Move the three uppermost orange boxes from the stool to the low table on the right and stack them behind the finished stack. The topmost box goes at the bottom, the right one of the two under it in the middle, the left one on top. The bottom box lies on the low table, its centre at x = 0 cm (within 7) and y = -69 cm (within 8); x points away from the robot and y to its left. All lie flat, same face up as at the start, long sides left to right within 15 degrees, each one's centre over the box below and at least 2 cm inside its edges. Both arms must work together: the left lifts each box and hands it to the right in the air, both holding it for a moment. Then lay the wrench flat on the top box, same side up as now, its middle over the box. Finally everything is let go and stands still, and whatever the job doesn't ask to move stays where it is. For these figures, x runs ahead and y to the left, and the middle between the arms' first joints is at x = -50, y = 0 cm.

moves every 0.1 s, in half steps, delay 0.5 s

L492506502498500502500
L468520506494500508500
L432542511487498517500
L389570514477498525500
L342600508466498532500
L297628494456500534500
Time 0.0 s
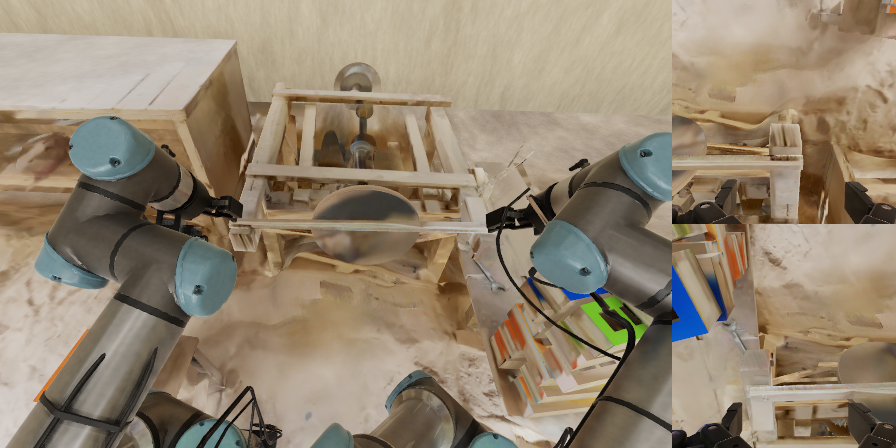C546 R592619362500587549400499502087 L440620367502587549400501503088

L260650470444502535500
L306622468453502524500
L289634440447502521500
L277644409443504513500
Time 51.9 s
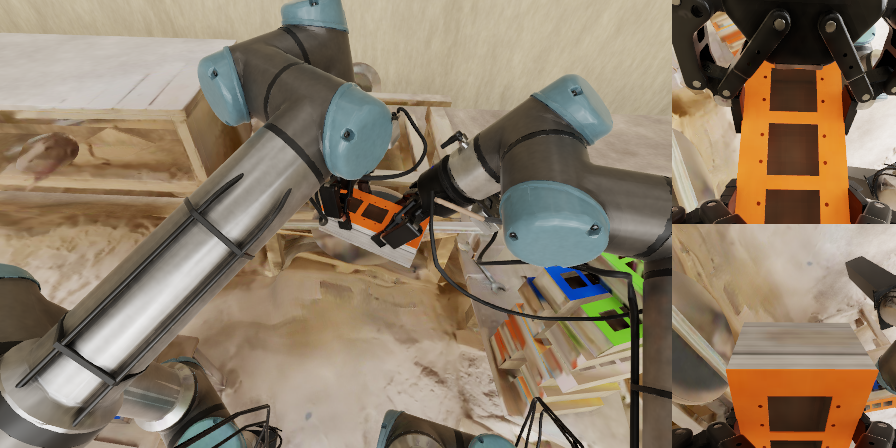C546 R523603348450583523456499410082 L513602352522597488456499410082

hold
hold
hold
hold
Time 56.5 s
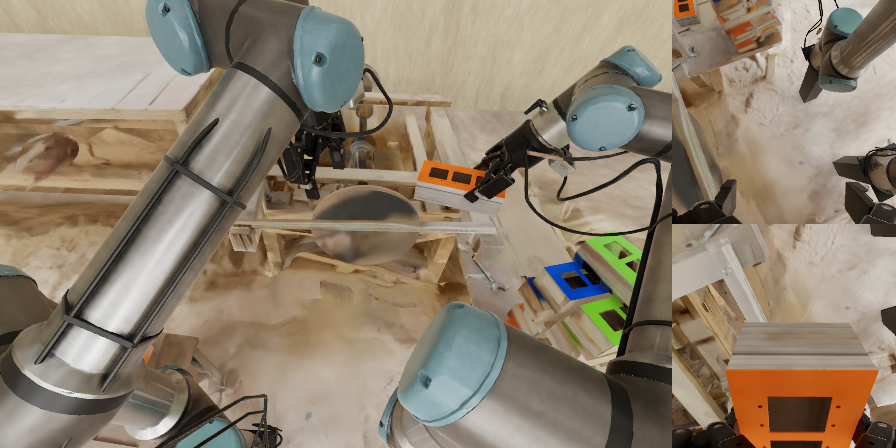C546 R582616390457589517464501407082 L500591359523597488456499410088

R715596505498490502490
R768628487498488504490
R703602484500490504490
R746632462500488506490
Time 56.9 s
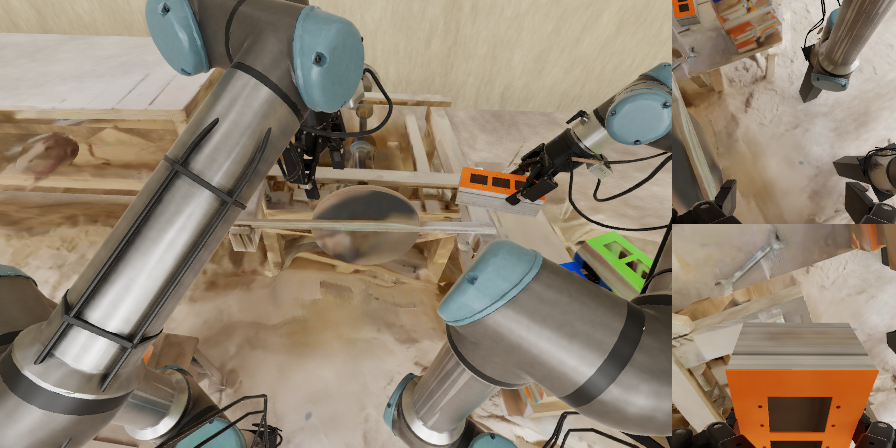C546 R611626397457589514469500405082 L500591359523597488456499410088

R686602465500490506490
R717628443502488508490
R729642425502488510490
R683616435502490508490
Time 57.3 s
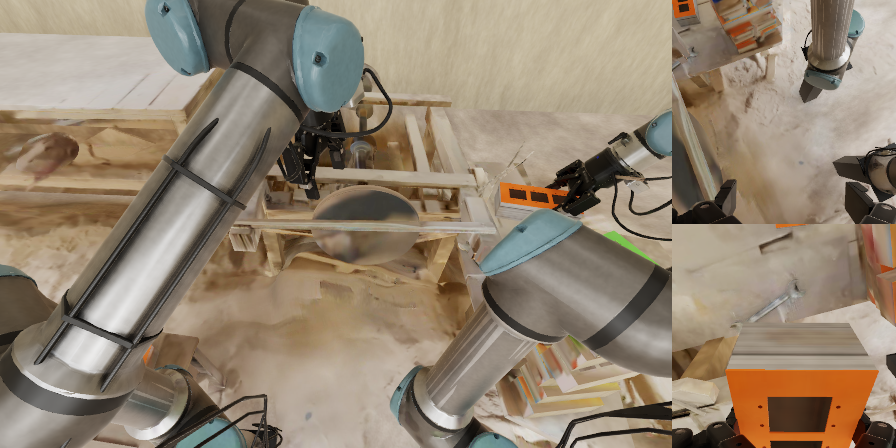C546 R640640398455588512473499404082 L500591359523597488456499410088

R679620425502490508490
R653608426504492508490
R623590436502494506490
R586564452502496504490
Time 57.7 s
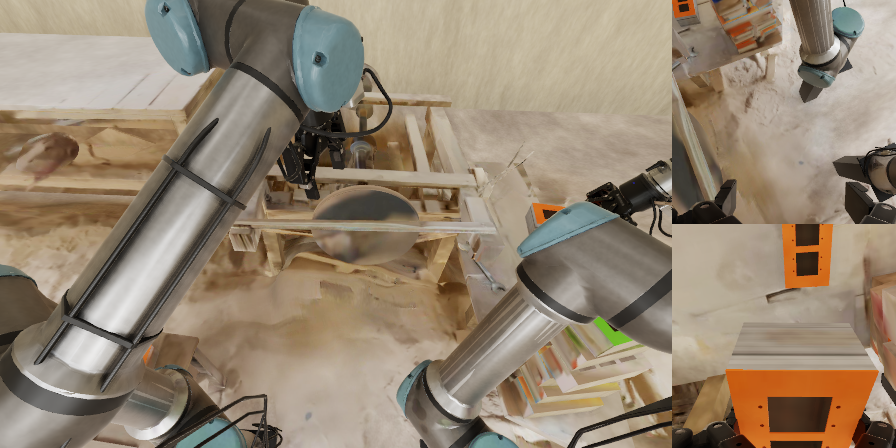C546 R665654393452587510478499403082 L500591359522597488456499410088

R553540469
R527522483
R514512491
R508506494
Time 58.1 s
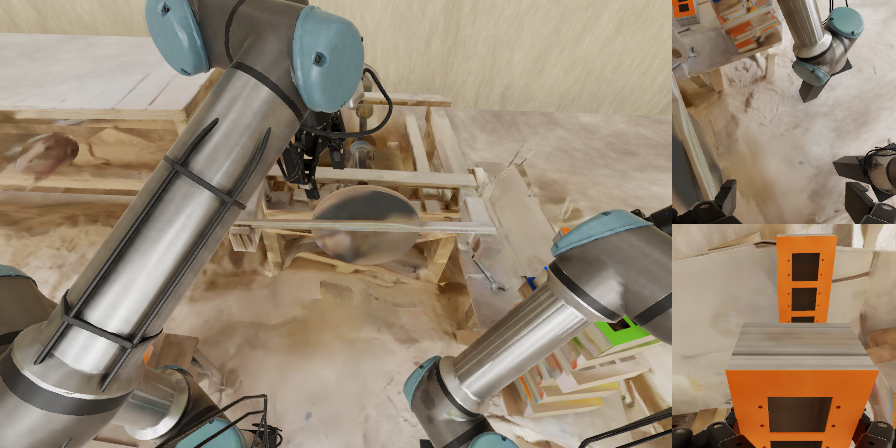C546 R686668385448585509482500402082 L500591359522597488456499410088

R506504496
R504502498
hold
hold
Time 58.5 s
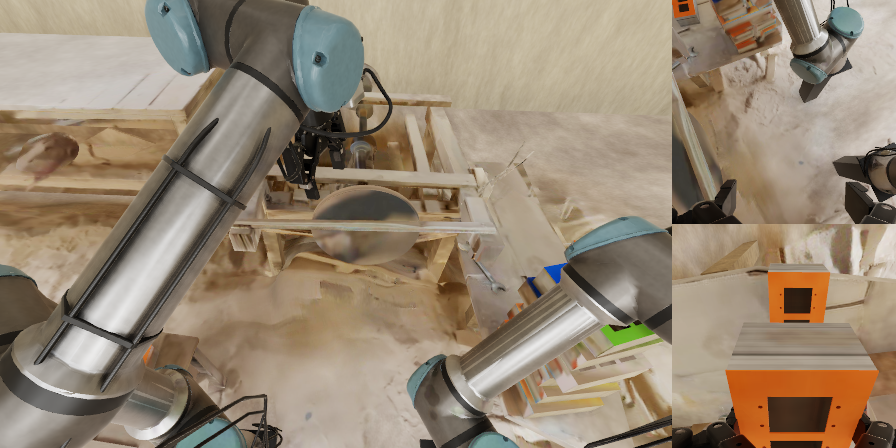C546 R692672382447585509483500402082 L500591359522597488456499410088

hold
hold
L498500502
L494506508500502502500
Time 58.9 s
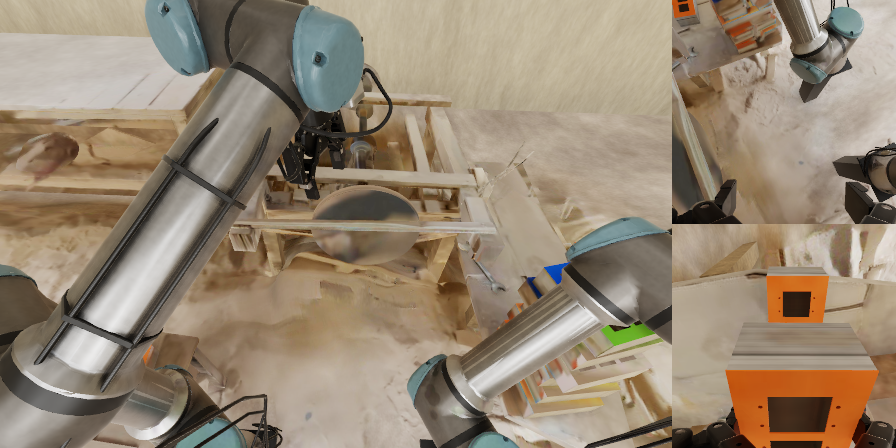C546 R692673381448585509483500402082 L500591359522597488456499410088

L485512519502504502500
L476524531504508502500
L464536544506512502500
L451548555508516504500
L437558565508518504500
L424568574510522505500
L408578581510524505500
L392588585510528507500
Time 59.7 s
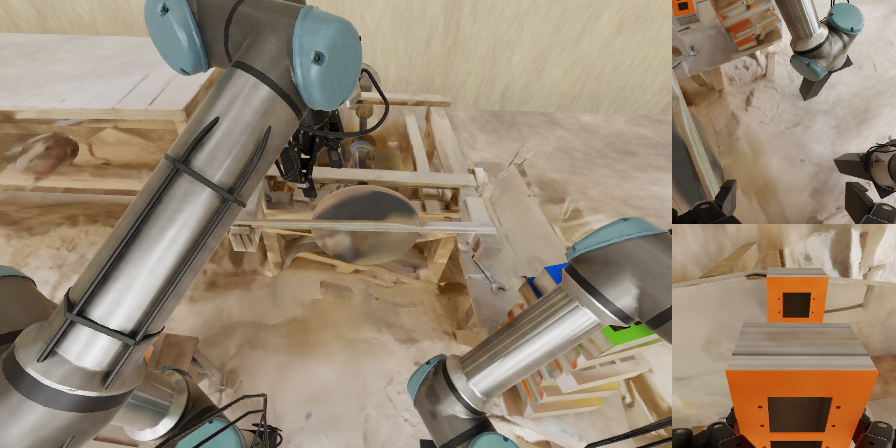C546 R692673381448585509483500402082 L497592361522597488454500411088

L374596586510530507500
L358604585510532509500
L342612580510536509500
L327618575508538510500
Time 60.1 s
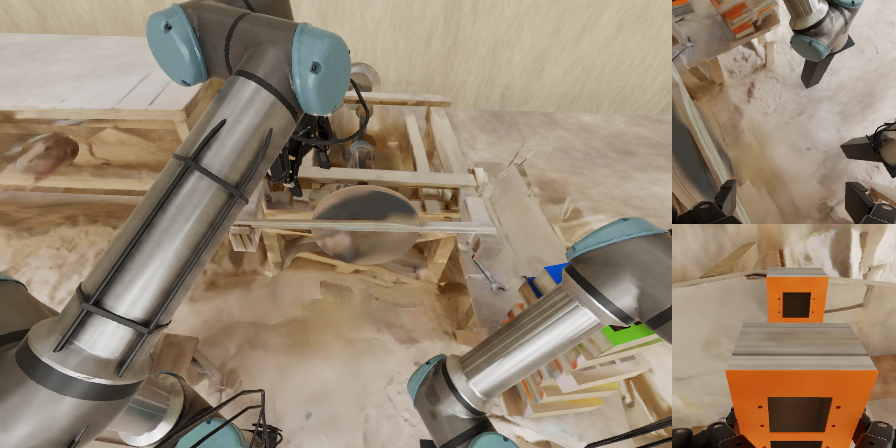C546 R692673381448585509483500402082 L490599369520598491447503415088

L313624565507540512500
L298630554507542512500
L288634539505542512500
L277638523503544512500
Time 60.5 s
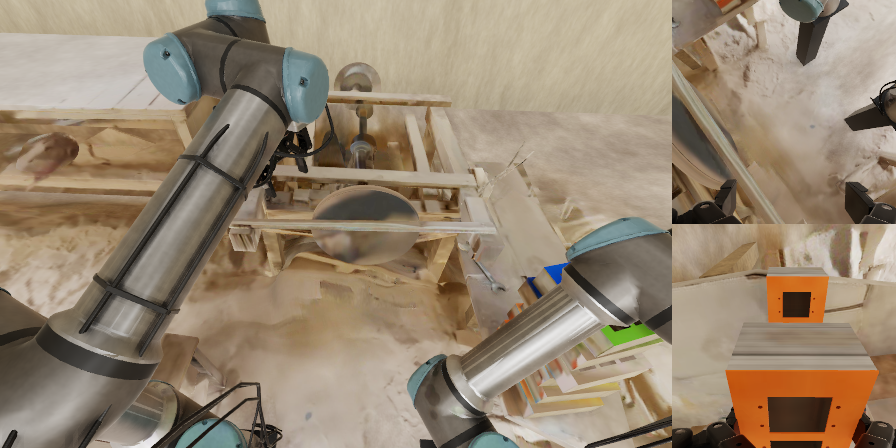C546 R692673381448585509483500402082 L474610379515599493436505423088

L328606511500534510500
L324608497498534508500
L317612483496536508500
L298622468494540508500
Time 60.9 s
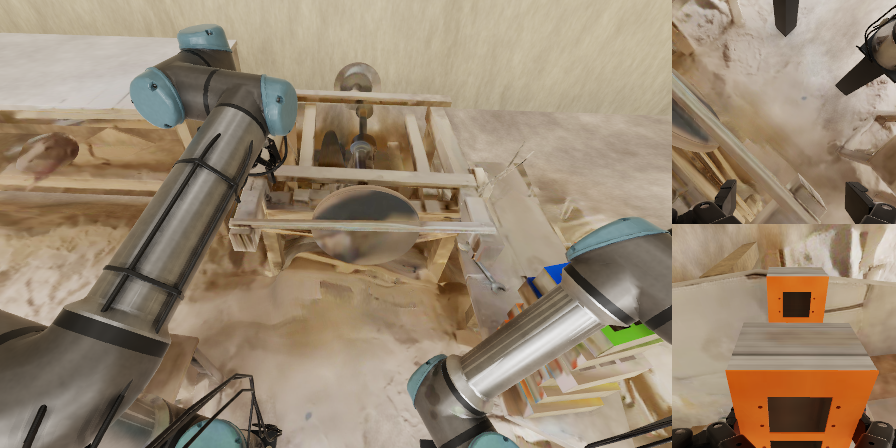C546 R692673381448585509483500402082 L452625387510599495424504435088

L283632451494544508500
L332604454494534506500
L331606440492534506500
L330608424492536504500
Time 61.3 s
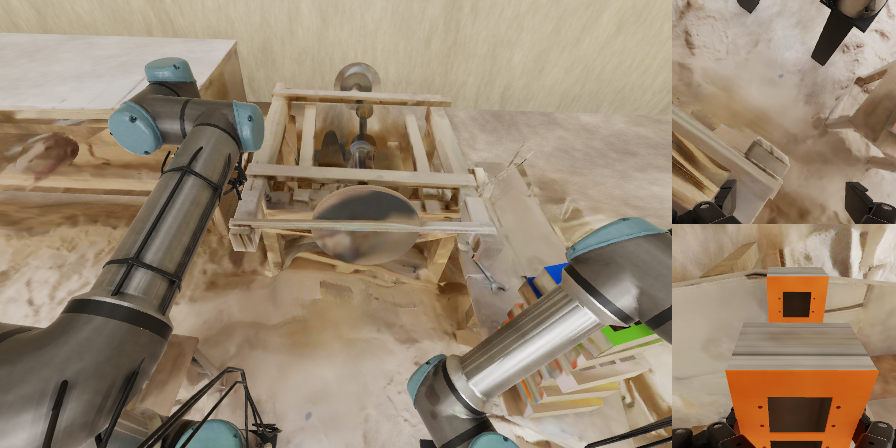C546 R692673381448585509483500402082 L429638389505600494415501447088

L319616407490538504500
L314620389488542503500
L317622373486542501500
L329620362486542499500
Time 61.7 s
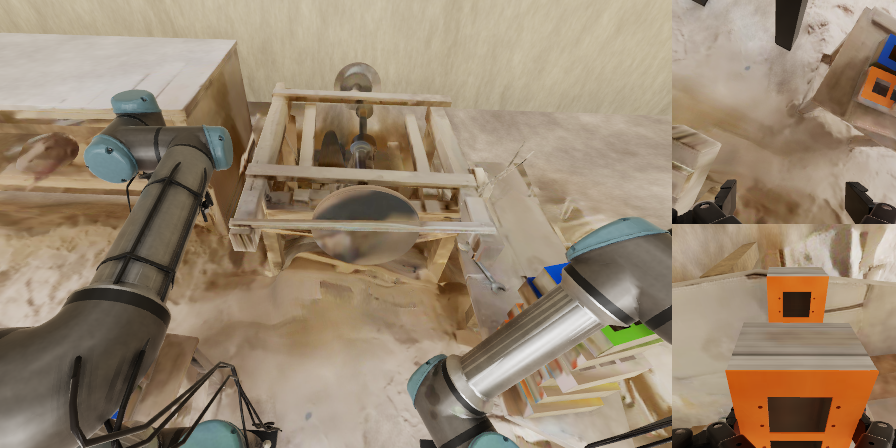C546 R692673381448585509483500402082 L405652384500600492408497462088

L343614354484540499500
L356608349484538497500
L372602348486536497500
L388594351486534495500
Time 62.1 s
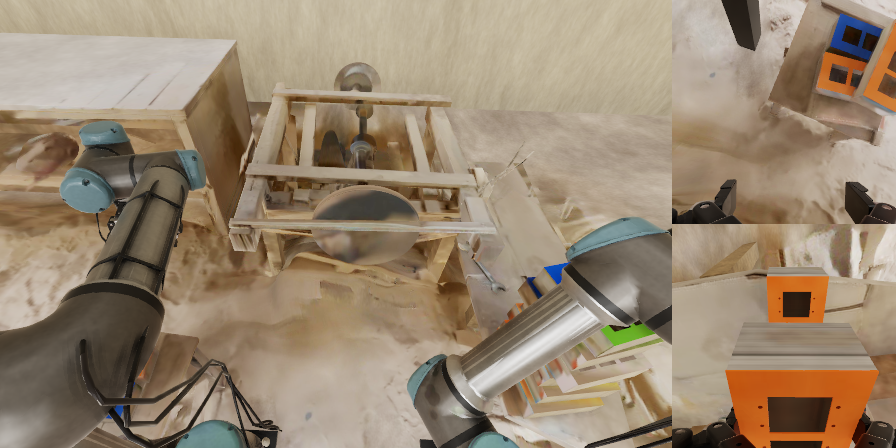C546 R692673381448585509483500402082 L383666373497599488403494478088

L405586359486532495500
L421578366488528493500
L434568377488526493500
L447560391490522493500
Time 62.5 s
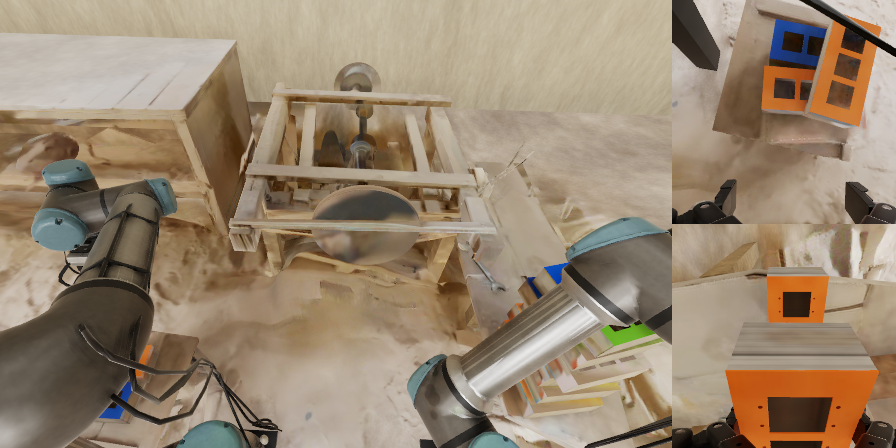C546 R692673381448585509483500402082 L364679356495598482400494494088

L459550408492518494500
L470540425494514494500
L479528447496510496500
L488520467496506498500
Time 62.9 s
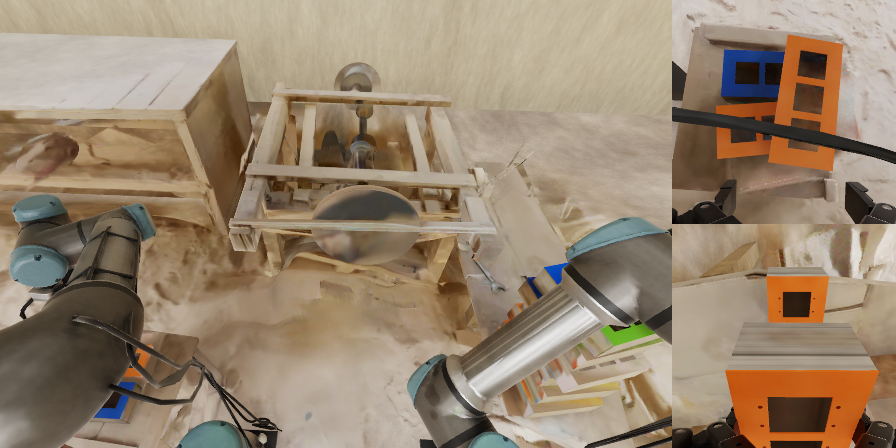C546 R692673381448585509483500402082 L353689339495597478400497508088

L493512480
L497508488
L500506494
L500504496
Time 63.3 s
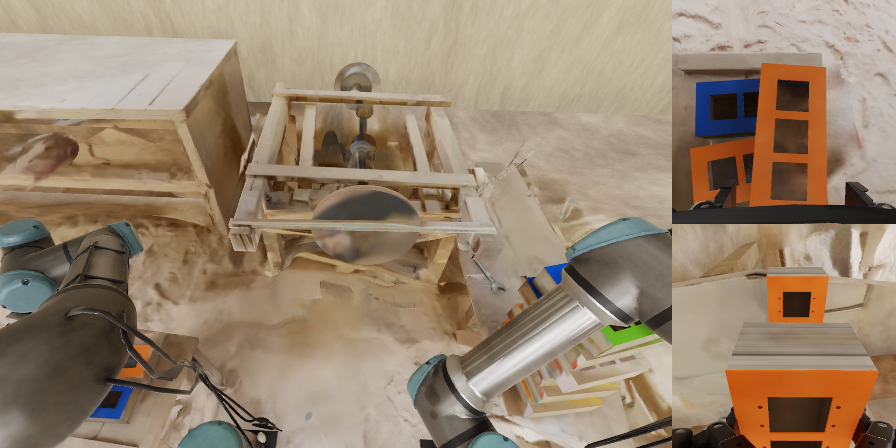C546 R692673381448585509483500402082 L348694328496597475401499515088

L500504498
hold
hold
hold
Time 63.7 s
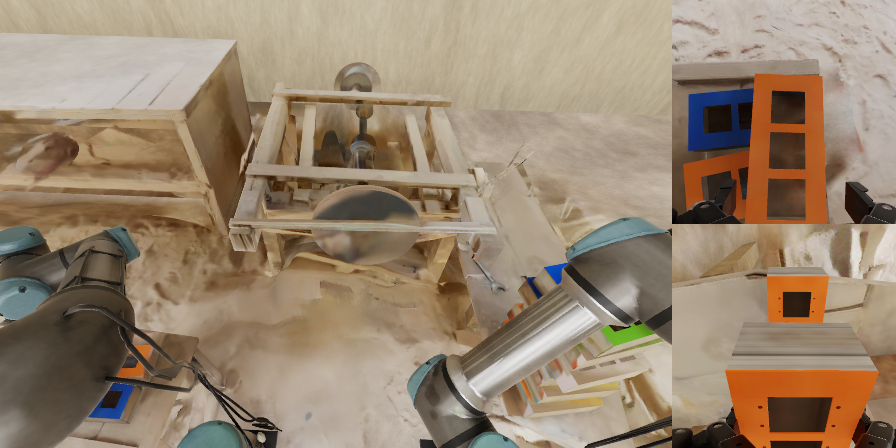C546 R692673381448585509483500402082 L347695326495597474401500516088

hold
hold
R500510498 L502506502
R500522498 L502512502
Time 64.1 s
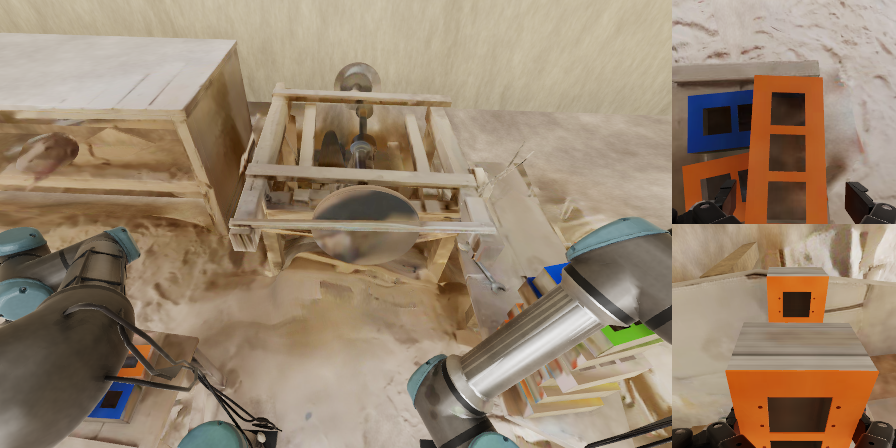C546 R692673381448585509483500402082 L347696326496596474401500516088

R500532496 L502518502
R500538496 L502522502
R500542496 L502524502
R502544496 L502526502
R502546496 L502526502
R502546496 L502526502
R502548496 L502526502
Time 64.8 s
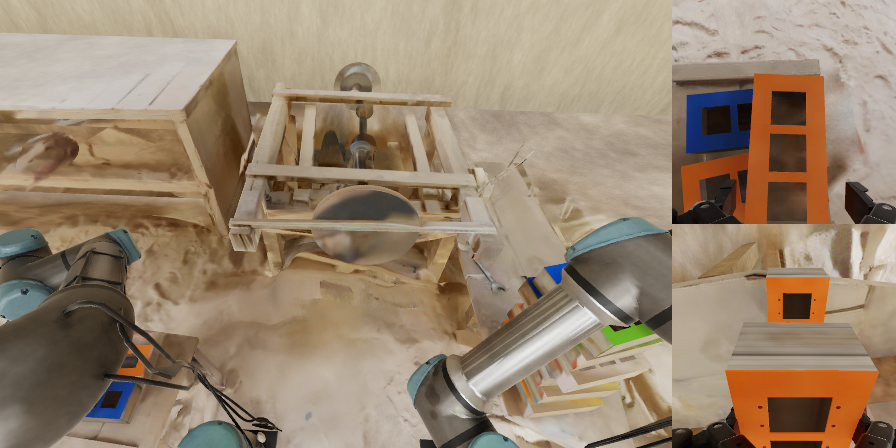C546 R692675381448585509483500402082 L347697326496596474401500516088

R500548496 L502526502
R500550496 L502524502
R500550494 L500522502
R500550494 L500520502
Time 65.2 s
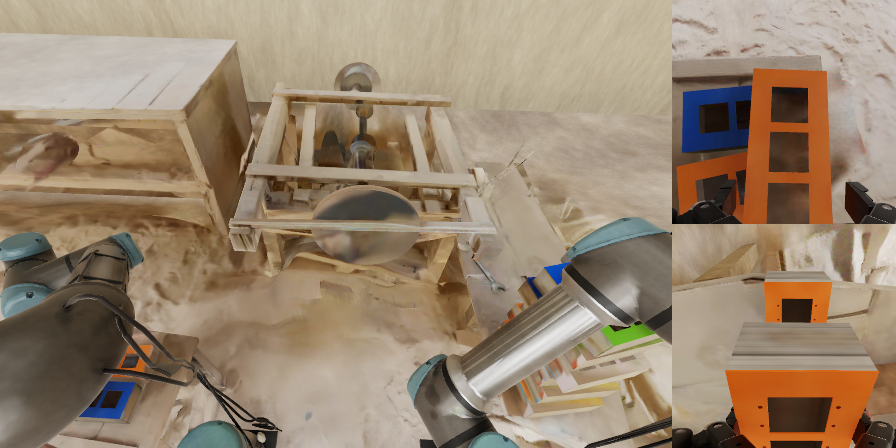C546 R692680381448585509483500402082 L347700326496596474401500516088

R500548494 L500520502
R500548496 L500520502
R502548496 L502520500
R502548496 L502518500
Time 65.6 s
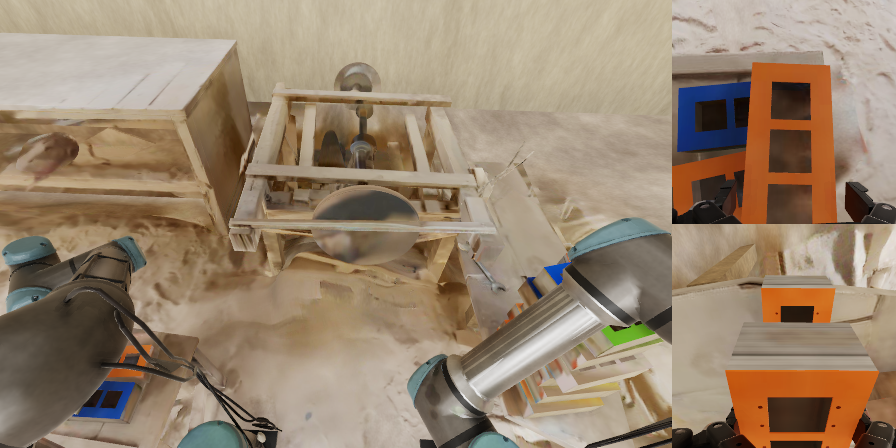C546 R692686380448585509483500402082 L347703326496596474401500516088

R502550496 L502518500
R500546496 L502518500
R500542496 L500518502
R500536496 L500518502
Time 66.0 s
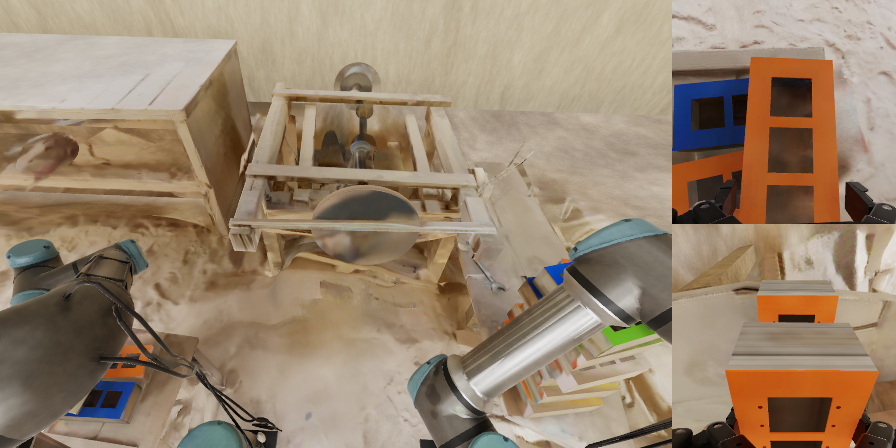C546 R692691380448585509483500402082 L347706326495596474401500516088

R500530498 L500518502
R500526498 L500518500
R500524498 L500518500
R500518498500500500514 L502514500500500500482
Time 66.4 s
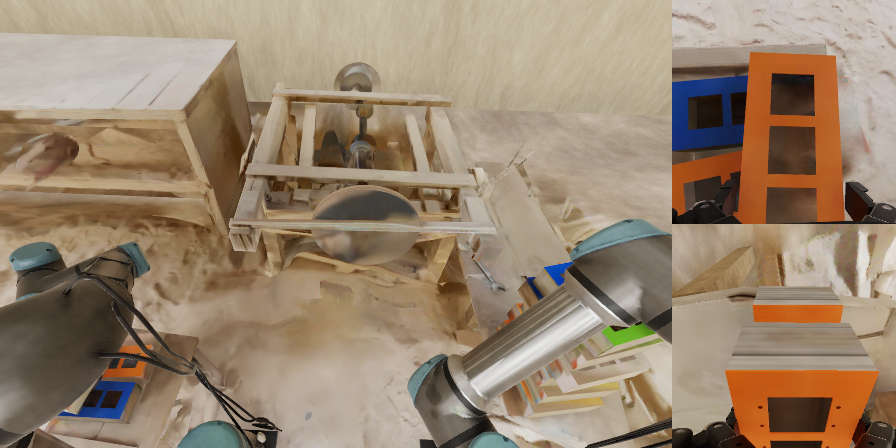C546 R692696380448585509483500402082 L347708326495596474401500516088

R500514498500500500505 L502510500500500500482
R500508498500500500505 L502506500500500500482
R502506498500500500505
R502504498500500502505 L500502500500500500489
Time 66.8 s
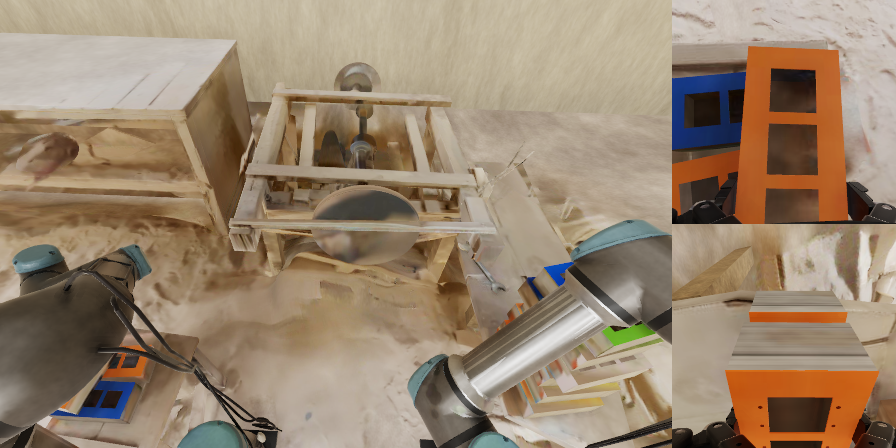C546 R692699379448585509483500402082 L347710326495596474401500516088

L500502500500500500489
L500502500500500500489
hold
hold
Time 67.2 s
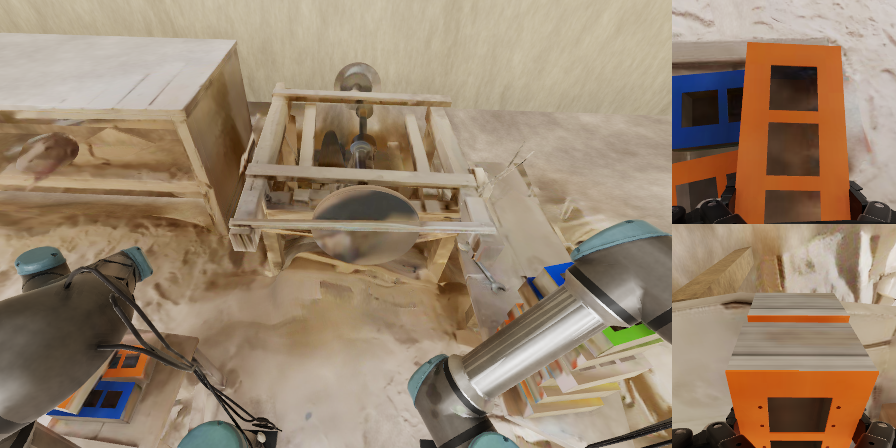C546 R692701379448585509483500402087 L347711326495596474401500516082

hold
hold
hold
R498490502 L500490500
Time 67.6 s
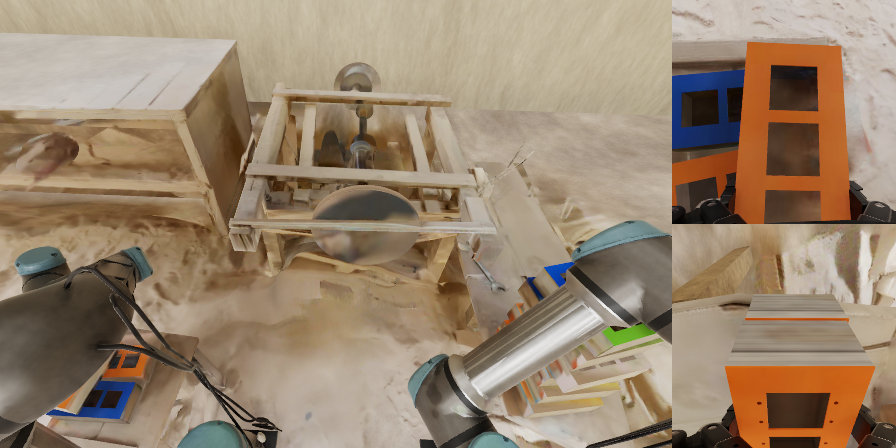C546 R692701379447584509483500401087 L347711326495596474401500516082

R498482502 L500480500
R498472502 L502468500500498500490
R500464502 L502458500500494500490
R500458500 L502450502502488500490
R500458500 L504450502502482500490
R500458502 L506450500502474500490
R500456502 L508450500502468500490
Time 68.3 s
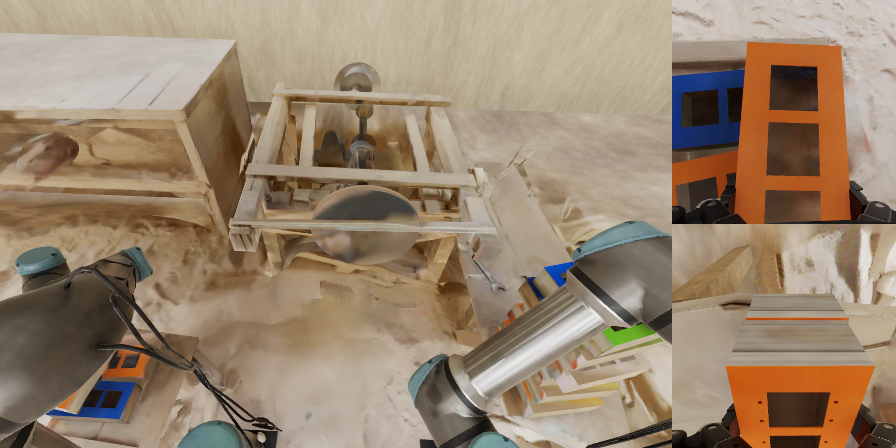C546 R692700379447584509483500402087 L348710326496596474401500516082

R500456502 L510450498500462500490
R498456502 L510450498500460500490
R498456504 L512448497500458500490
R498458504 L512448497500456502490
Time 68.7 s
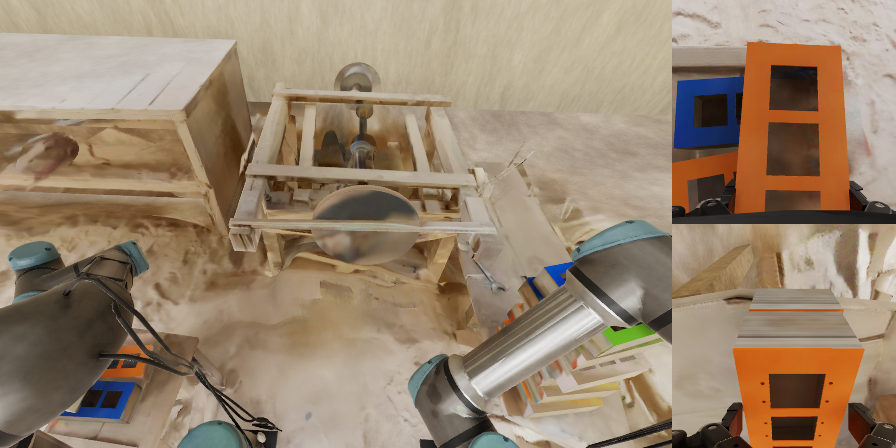C546 R692696379447584509483500402087 L348705326497596474401500511082

R498458506 L512448497500456502490
R498458506 L512450497502456502490
R498456506 L512450495502456500490
R498456506 L512450495502454500490
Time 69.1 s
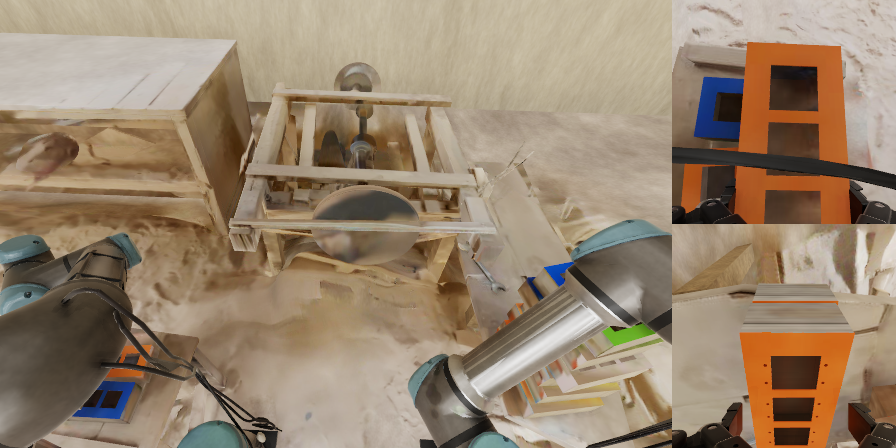C546 R692691379447584509483500402087 L350700325502596474400500495082

R498456506 L512450495500454500490
R498456506 L512450497500454500490
R498456504 L512450497500456500490
R498458504 L512450497500456502490
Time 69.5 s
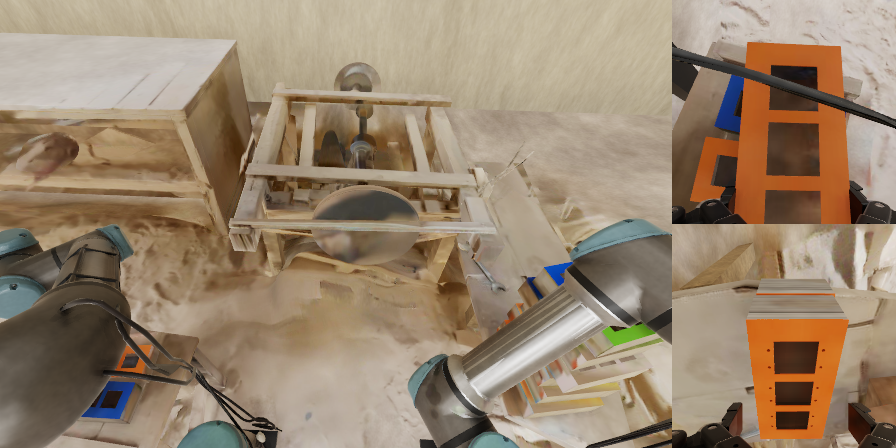C546 R692686380447584509483500402087 L351694325506596474403500477082

R498458504 L512450497500456502490
R498458506 L514448497500456502490
R498458506 L514450497502454502490
R498456506 L514450495502454500490
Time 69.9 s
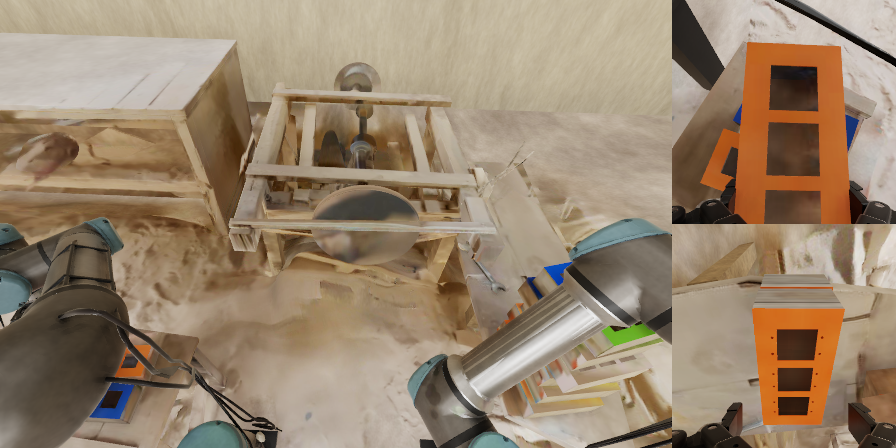C546 R692681380447584509483500402087 L353689324511596476409500459082

R498466504 L510460498502466500490
R498476504 L506470498500476500490
R498484502 L502480500500488500490
R498490502 L500488500500494500490
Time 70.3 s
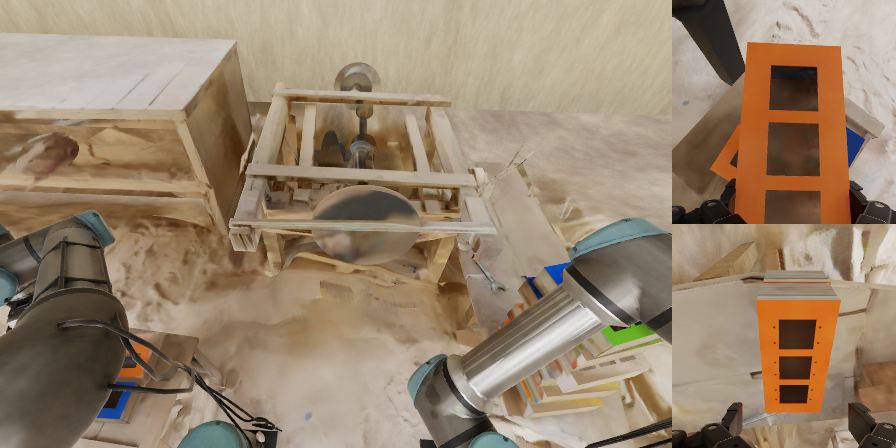C546 R692677381447584509483500402087 L354684324515596478418500443082

R498494502 L500492500
R498496502 L500494500
L500494500
L500496500
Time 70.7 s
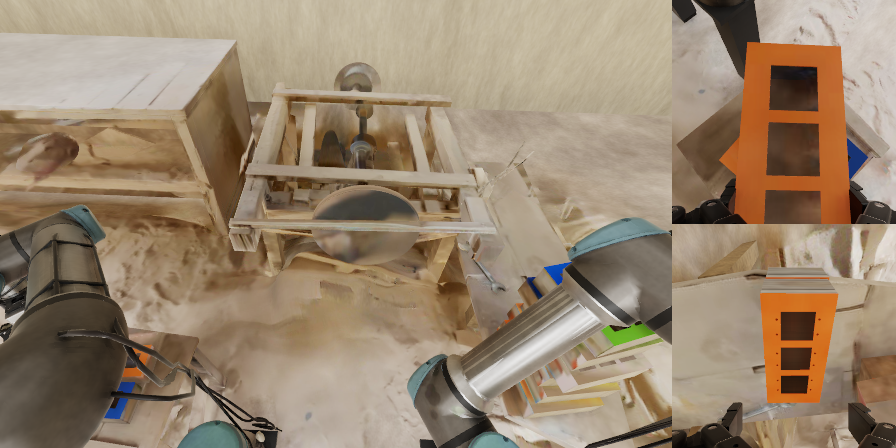C546 R692673381447584509483500402087 L356680324518596480426500432082

hold
hold
hold
hold
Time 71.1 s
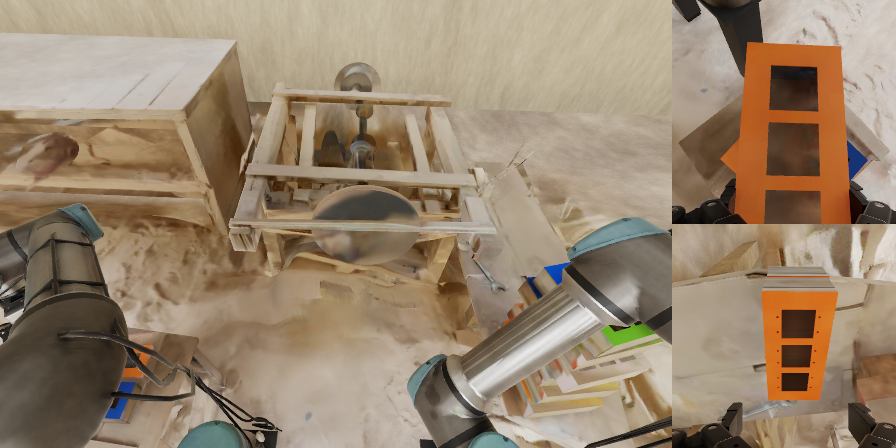C546 R692673381447584509483500402087 L356679324518596481427500432082

hold
R490492504
R459464520498502498500
R410420541498506494500
R347368564496510492500
R280320577496514490500
R311348563498512492500
R259322560498514492500
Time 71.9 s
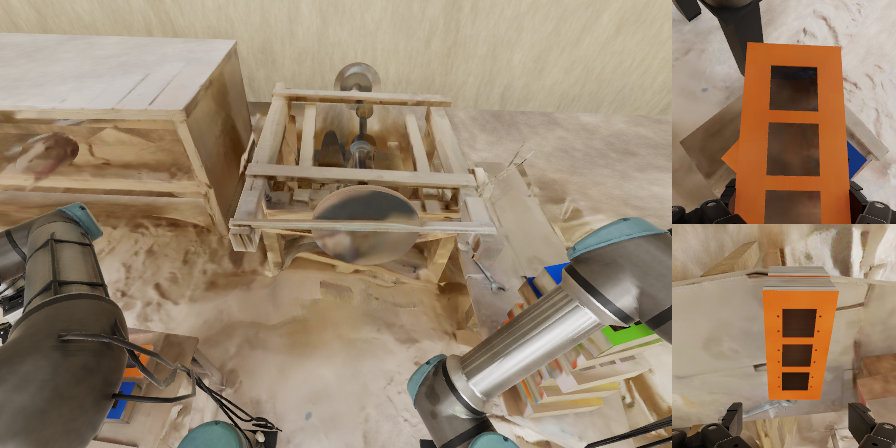C546 R692672382447585509483500402087 L356679324518596481427500432082

R316370539498510494500
R253340530500512494500
R309378518500510496500
R238346503500512496500
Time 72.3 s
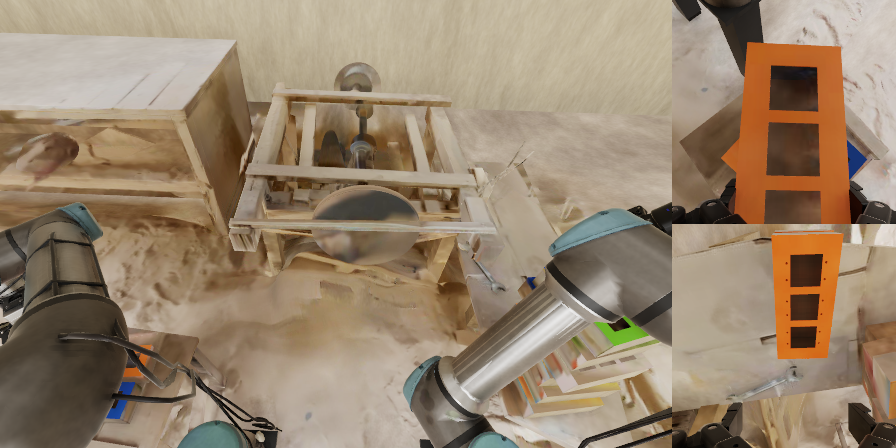C546 R673656390451587510479499402087 L356679324518597481427500432082

R294382496500510498500
R224356472502514498500
R286390473502510500500
R223370440502514500500
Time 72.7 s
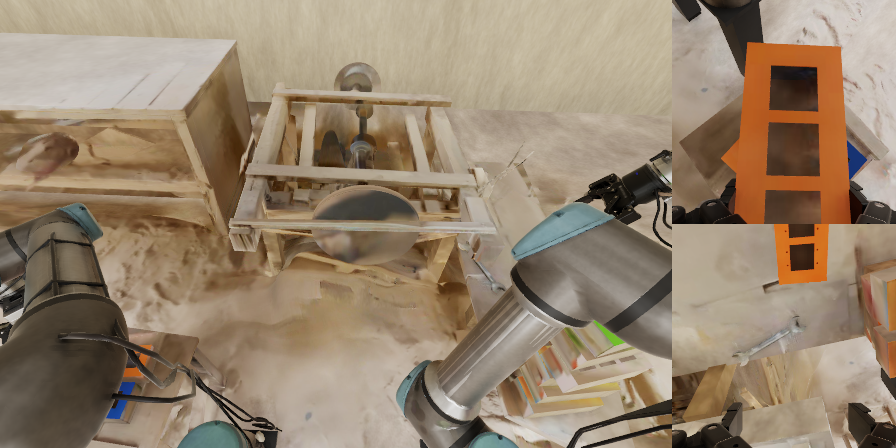C546 R647638395454588512474499403087 L356679324518596481427500432082

R285402447502510500500
R231388409502512502500
R294416424502510502500
R248406386504512506500
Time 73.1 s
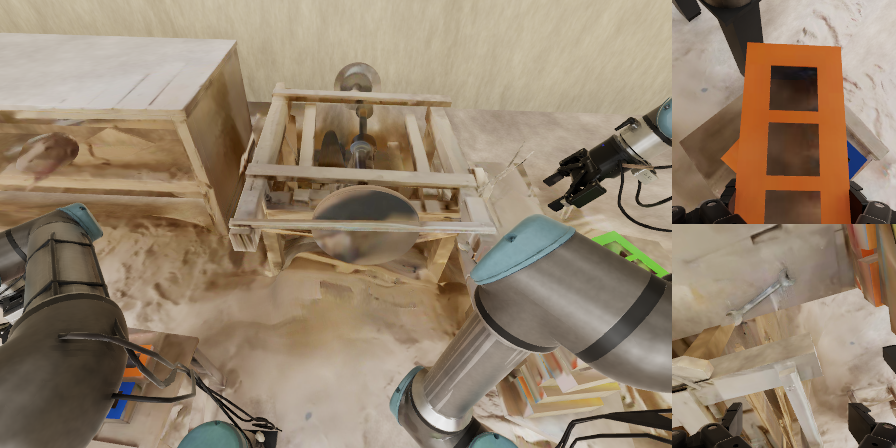C546 R618621394456589514469500405087 L356679324518596481427500432082

R309432407502510504500
R275428371504510508500
R333448396502508506500
R307446365502508508500
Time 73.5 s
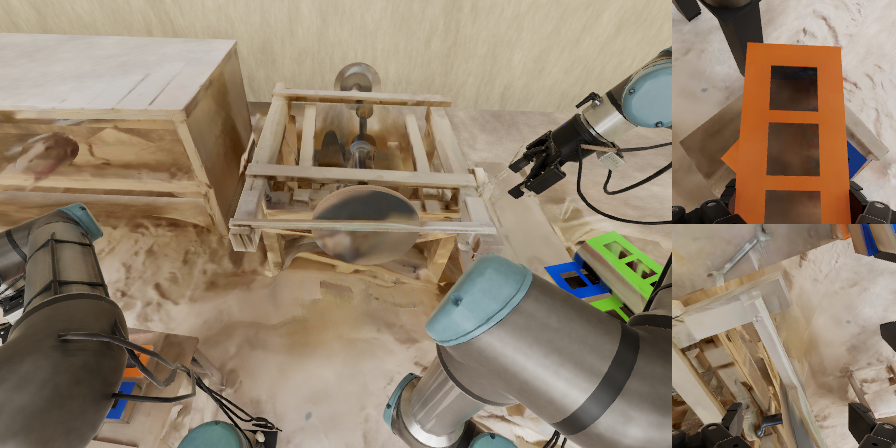C546 R589608386456588517465501407087 L356679324518596481427500432082

R302450344502508510500
R341462370502508508500
R349468361502506508500
R372478374500506508500
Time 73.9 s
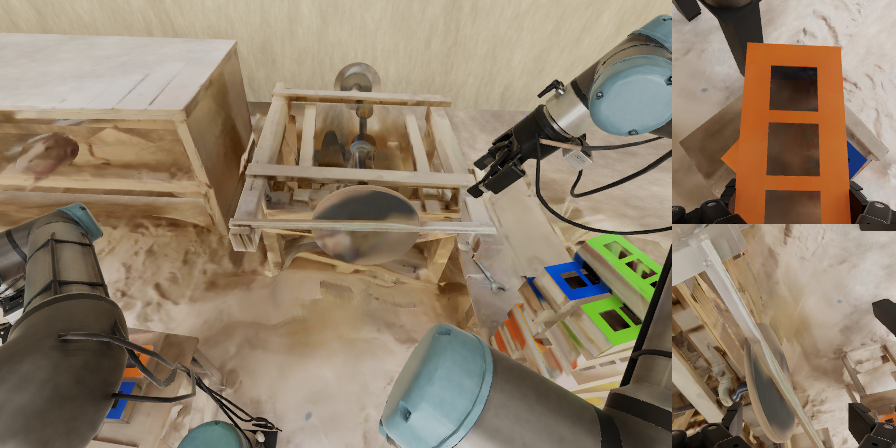C546 R564599373456587521460501408087 L356679324518596481427500432082

R399484395500504508500
R430490425500504506500
R460494454
R479498475
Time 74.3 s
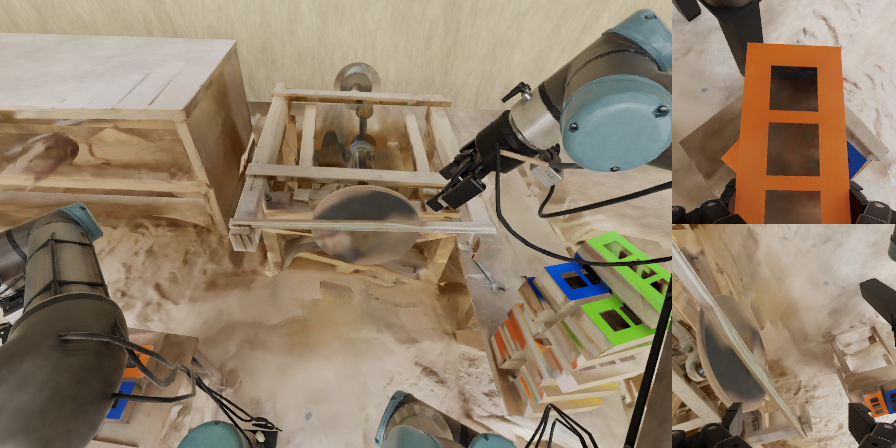C546 R542593357454585523457501410087 L356679324518596481427500432082

R489498489
R494500494
hold
hold
